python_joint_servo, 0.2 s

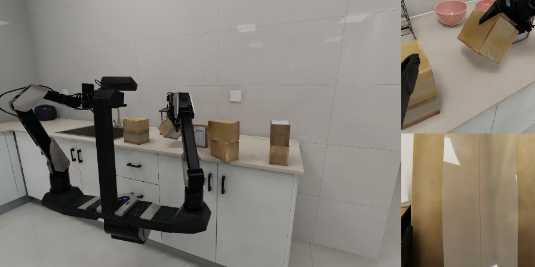R joints 31 125 -122 43 -4 69, 462 -87 133, 63 29 -72, -43 -65 -63, 78. L joints -25 69 -50 -16 -17 4, 286 155 280, 74 -67 -8, -67 -74 -1, 106. Camera -737 -523 371, 95 20 -22, 21 -98 0
right.servo_j([0.534, 2.190, -2.128, 0.758, -0.072, 1.210])
right.gripper.move(0.078)
left.servo_j([-0.429, 1.209, -0.869, -0.287, -0.289, 0.064])
left.gripper.move(0.106)

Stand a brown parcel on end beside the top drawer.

right.servo_j([0.515, 2.178, -2.158, 0.762, -0.011, 1.350])
right.gripper.move(0.062)
